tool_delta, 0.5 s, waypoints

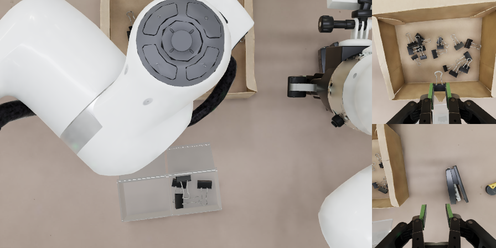R 209 676 79, 0 99 17, 100 0 0, 35. L -2 689 108, -1 99 10, 100 0 3, 24. Camera 805, 1 100 3, 100 -1 0

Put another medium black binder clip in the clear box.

R532492514493494559499 L406487494500505495476
